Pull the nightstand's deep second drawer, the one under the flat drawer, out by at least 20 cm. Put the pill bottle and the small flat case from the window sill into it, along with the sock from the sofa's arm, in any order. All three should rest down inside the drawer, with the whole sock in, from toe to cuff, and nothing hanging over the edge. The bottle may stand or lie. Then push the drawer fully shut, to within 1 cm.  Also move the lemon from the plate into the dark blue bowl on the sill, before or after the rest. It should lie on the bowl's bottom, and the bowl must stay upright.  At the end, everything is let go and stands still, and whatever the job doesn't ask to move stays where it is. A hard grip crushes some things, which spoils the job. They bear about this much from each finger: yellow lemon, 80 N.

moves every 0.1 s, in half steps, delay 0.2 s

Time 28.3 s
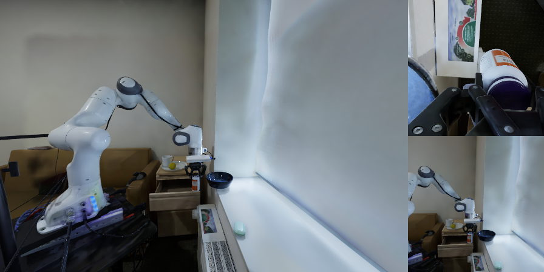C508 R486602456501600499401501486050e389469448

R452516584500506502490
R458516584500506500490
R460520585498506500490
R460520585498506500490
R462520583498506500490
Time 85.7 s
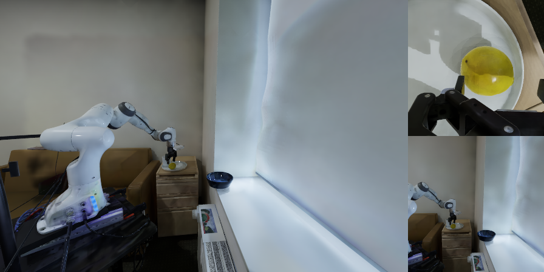C508 R421615561498600497458497409088e361500472

R508536528507508497500
R508536528506506499500
R506536525504506499500
R506540525504506499500
R506544525504506499500
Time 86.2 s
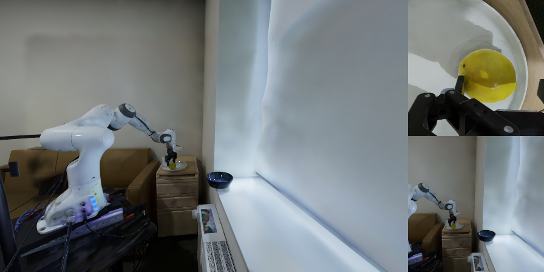C508 R421617562499600498457498410088e361501473

R506548523504506499500
R507546521502506500500
R507544519502506500500
R507540517502508500500
R506538515502508500500
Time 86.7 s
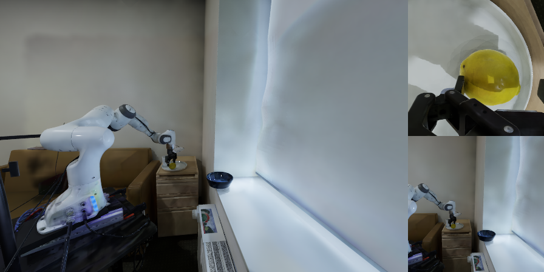C508 R421619562500600499457499410088e361503473

R505534517502508500500
R505530519502506500460
R505526519502504500460
R505516517502502500460
R504506513502502500460
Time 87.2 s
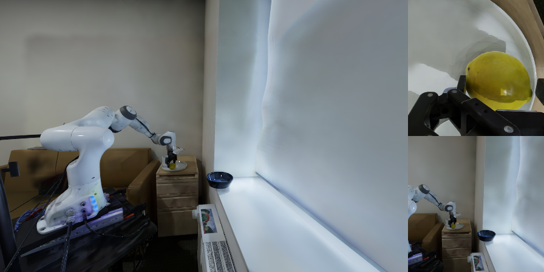C508 R422623563499600499455499411072e362505474

R501504508502500500460
R499504506502500500460
R499504504502500500460
R499502504
R499502504
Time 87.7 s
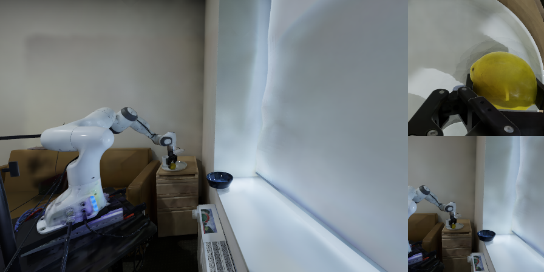C508 R422623564499600499454499411069e362507474

R499502504
R499502504
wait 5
R500468498
R501436496
R509408471500504500490
R517384444500510500490
R517382416498514502490
R511390392497516506490
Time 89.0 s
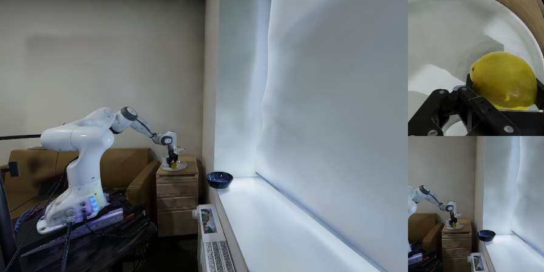C508 R425619565501600501453502412069e362504473

R503404381497518508490
R500414374497516508490
R498420374497516508490
R497422376497516508490
R499424376499514506490
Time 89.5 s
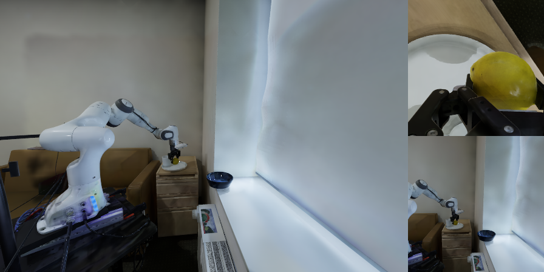C508 R433605551502600500443502418069e358491469

R501428377499514506490
R505432377499514506490
R507436378501514506490
R511442378501512506490
R511446378501512506490
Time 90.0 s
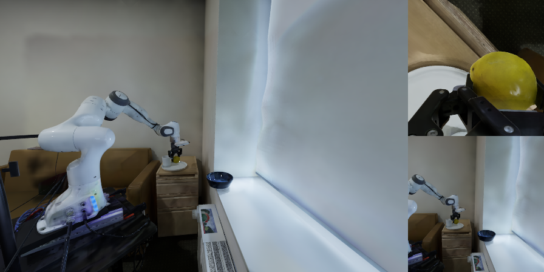C508 R438596537502600500435501424069e356482464

R513452379501512506490
R513456381501512506490
R515462381501510506490
R515466383501510506490
R516470385501510506490
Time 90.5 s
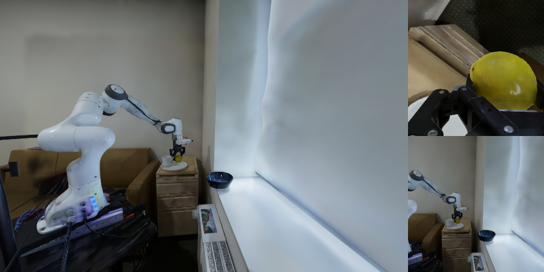C508 R447590521502600499426501433069e357475459

R516474387503508507490e522432437
R518478387503508507490e526436439
R518482389503508509490
R519484392503508509490
R521484392505508509490
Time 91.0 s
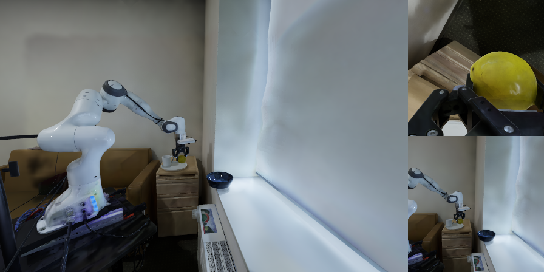C508 R457587505504600498420502441069e360471455

R523486394505508509490
R521486396505508509490
R521488396505508509490
R520488398505508509490
R522490400505508509490
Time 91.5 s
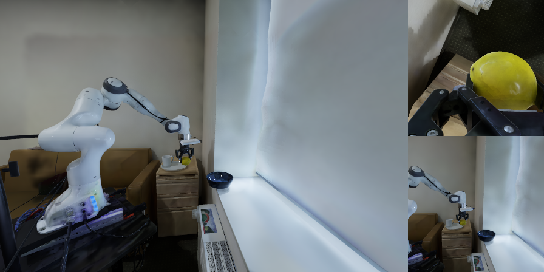C508 R469585488503600498413502450069e365468453

R524490402505508509490
R529490407505510509490
R532492412505510509490
R539492421505510509490
R545492432507512509490
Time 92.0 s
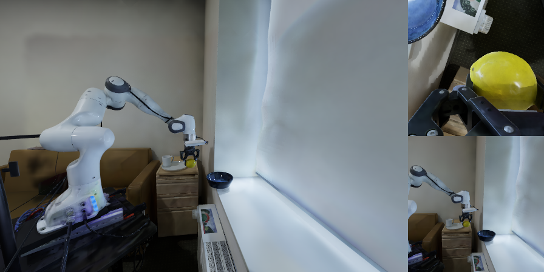C508 R479584474503600498409502459069e372468452

R555494448507512509490
R559496459504512511490
R565500472504512511490
R572504483503514509490
R574506495501516508490
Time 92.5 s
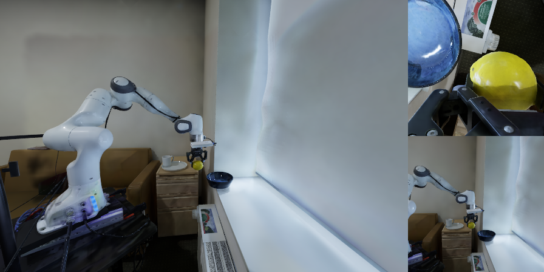C508 R495583464503600500405503469069e384471452

R576508504501516508490
R575506512501516508490
R572504518501516508490
R564502518501514508490
R556498519501512506490
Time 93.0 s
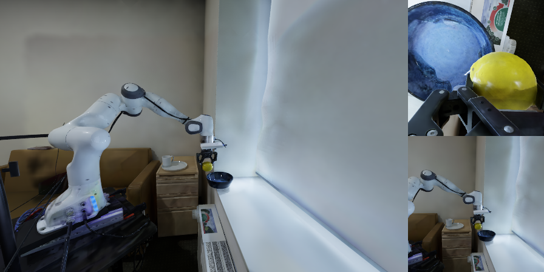C508 R509585465502600500403502477069e395478454

R546494515501510506490
R536492514501510506490
R529488511501508506490
R523486510501508506490
R511484506501506504490
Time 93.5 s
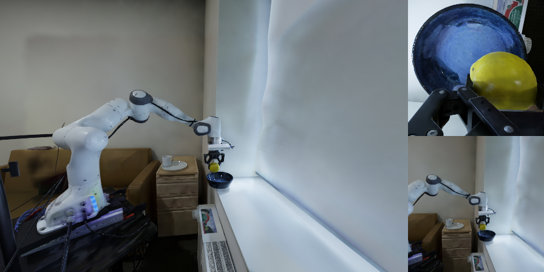C508 R521588468501600499401501484069e404487455

R510482504501504504490
R506482503503504505490
R506480503503504507490
R506480503503506507490
R508480501503506507490
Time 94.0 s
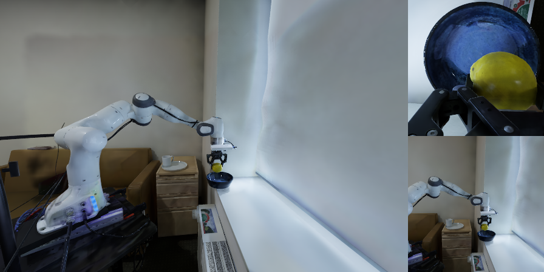C508 R524588469501600499401501486069e408491454

R510480502503506505490
R504480501503504505490
R498478500
R492478499
R490476498
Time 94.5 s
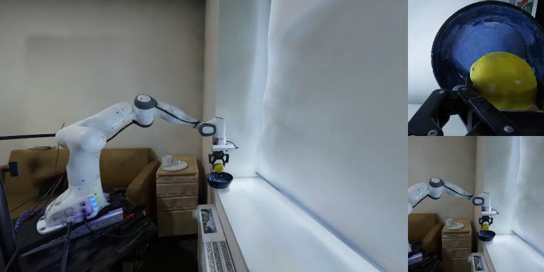C508 R527589470501600499401501487069e410493454

R488476498
R490476496
R491478494
R492482497
R492488499
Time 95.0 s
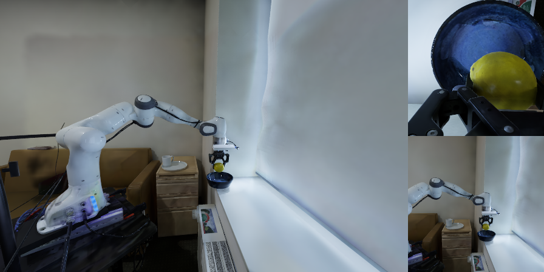C508 R526587470500600500401500488069e411492453

R492494499
R492500497
R495504495
R495506495
R494504497
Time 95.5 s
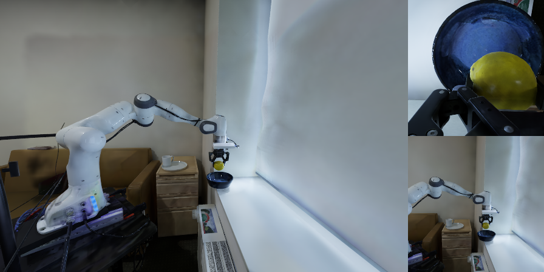C508 R526585470499600501401499488069e411491453

R496504499
hold
hold
hold
hold
